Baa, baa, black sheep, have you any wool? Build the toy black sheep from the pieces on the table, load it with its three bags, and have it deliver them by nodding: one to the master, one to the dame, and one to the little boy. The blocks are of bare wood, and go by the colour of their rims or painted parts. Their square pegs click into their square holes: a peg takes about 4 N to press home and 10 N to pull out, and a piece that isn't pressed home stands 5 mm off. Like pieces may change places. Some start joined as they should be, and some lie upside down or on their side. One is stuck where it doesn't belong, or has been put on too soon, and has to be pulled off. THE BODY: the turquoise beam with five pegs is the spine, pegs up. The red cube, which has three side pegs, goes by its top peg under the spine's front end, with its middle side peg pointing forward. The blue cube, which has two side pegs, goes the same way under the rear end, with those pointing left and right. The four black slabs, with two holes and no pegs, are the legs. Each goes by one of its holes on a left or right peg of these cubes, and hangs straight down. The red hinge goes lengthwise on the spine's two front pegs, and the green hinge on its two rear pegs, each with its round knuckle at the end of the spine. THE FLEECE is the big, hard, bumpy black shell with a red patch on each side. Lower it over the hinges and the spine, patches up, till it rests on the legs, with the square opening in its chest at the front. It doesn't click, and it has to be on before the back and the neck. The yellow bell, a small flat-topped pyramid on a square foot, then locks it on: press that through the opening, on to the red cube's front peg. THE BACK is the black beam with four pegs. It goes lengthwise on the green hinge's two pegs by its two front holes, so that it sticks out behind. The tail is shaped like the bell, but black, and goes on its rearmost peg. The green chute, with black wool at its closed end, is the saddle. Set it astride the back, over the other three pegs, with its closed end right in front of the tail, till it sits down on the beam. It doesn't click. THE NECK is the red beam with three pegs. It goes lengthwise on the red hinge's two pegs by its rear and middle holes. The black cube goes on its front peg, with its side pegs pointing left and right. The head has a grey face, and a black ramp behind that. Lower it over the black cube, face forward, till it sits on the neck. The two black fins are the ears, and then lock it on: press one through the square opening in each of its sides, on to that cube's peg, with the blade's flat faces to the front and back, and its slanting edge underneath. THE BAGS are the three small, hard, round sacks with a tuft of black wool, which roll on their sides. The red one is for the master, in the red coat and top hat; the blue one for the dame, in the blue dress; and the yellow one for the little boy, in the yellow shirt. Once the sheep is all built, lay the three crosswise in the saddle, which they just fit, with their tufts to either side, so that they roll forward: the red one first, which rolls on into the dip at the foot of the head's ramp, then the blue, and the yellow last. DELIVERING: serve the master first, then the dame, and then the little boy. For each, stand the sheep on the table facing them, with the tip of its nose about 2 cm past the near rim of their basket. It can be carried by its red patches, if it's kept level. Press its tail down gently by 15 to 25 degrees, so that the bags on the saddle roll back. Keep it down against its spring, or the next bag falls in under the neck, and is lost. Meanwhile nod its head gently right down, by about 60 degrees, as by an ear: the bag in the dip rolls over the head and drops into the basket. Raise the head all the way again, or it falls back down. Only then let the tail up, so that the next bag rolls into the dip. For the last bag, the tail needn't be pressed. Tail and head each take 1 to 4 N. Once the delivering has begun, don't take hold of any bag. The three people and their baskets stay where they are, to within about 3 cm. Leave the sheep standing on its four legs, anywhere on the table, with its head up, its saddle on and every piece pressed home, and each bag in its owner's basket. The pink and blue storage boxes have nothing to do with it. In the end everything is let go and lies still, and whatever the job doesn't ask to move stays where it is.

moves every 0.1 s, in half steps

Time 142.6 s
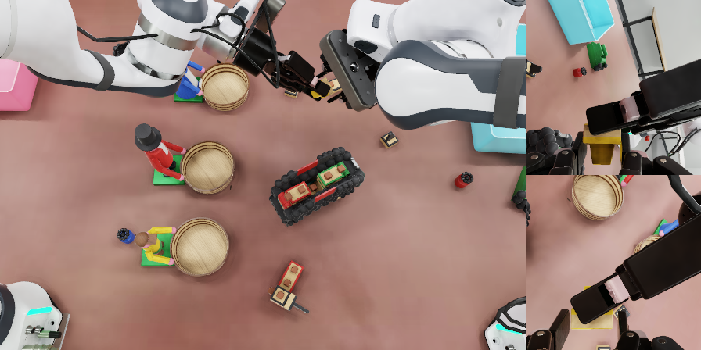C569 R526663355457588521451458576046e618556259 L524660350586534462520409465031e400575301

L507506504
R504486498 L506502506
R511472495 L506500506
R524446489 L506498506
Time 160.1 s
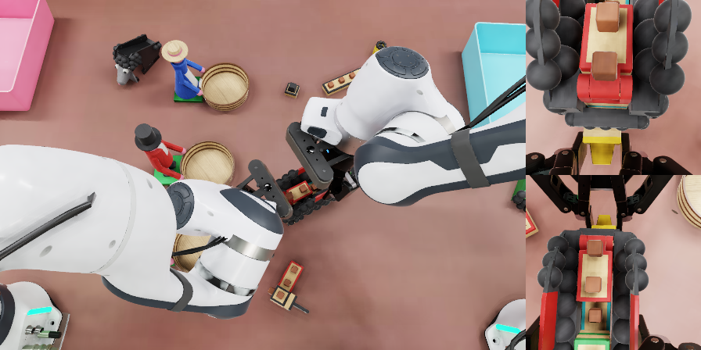C569 R524697319477597489452499588073e618562278 L499715307538590522549500413031e425575266

L508500498
L508500498
L508500498
L508500498
L507498500
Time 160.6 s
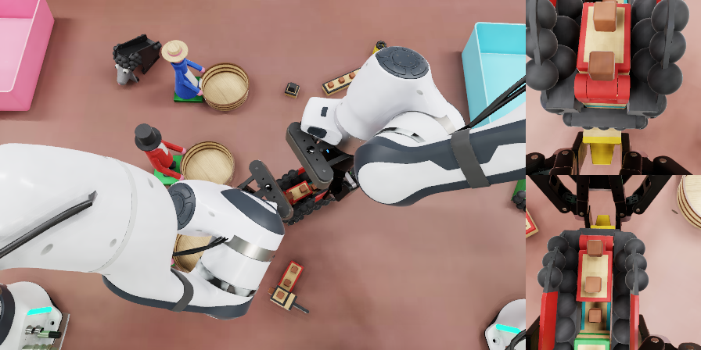C569 R524697319477597489452499588073e618562278 L499715307538590521549500413031e425575266

L507498500
L506498502
L506498502
L506498502
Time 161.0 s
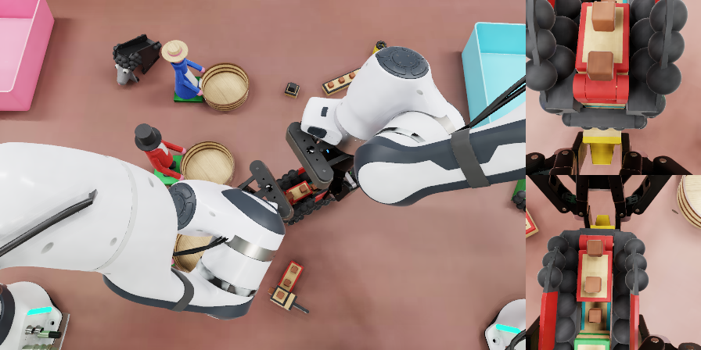C569 R524697319477597489452499588073e618562279 L499715307538590521548500412031e425575266

L506498502
L506498502
L506498502
L506498502
L508498503
L508498503
L508498503
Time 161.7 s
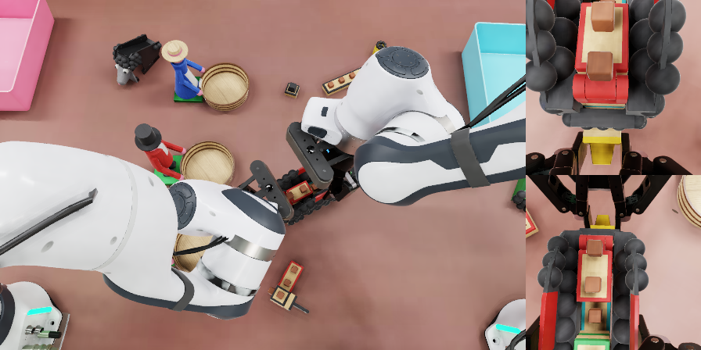C569 R524697319477597489452499588073e618562279 L499715307538590521548501412031e425575267

L508498503
L509498504
L509498504
L511498505
L514498504
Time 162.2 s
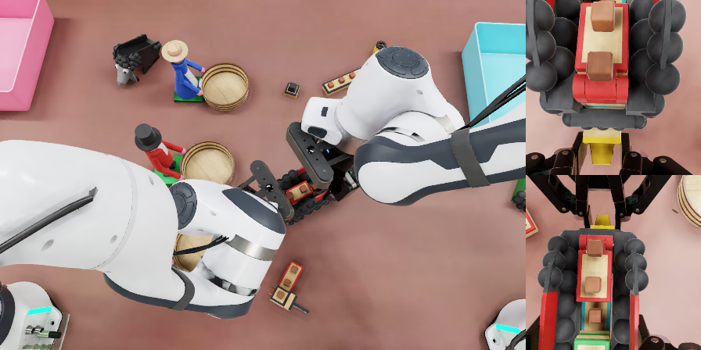C569 R524697319477597489452499588073e618562279 L499715307537590521548501412031e425575267

L514498504
L516496506
R496498499 L517496507
R494498498 L519496508
